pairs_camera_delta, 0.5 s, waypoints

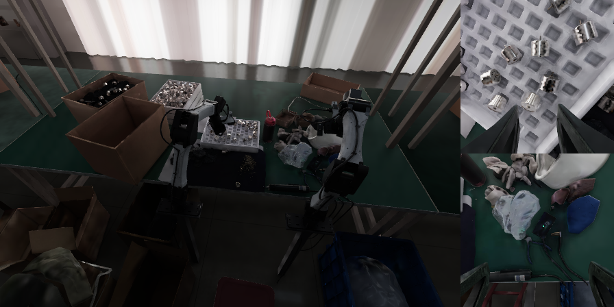R 440 -85 939, 6 27 96, 99 10 -9, 98. L -63 -128 1258, 12 42 90, 43 79 -43, 39. Camera 918, 0 -70 -72

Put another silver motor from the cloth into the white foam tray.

R: position x=+0 y=+0 z=+0 rotation rx=+0.1 ry=+0.0 rz=+0.0 | L: position x=+21 y=+85 z=-46 rotation rx=+0.2 ry=+8.6 rz=+25.4 grip=+1
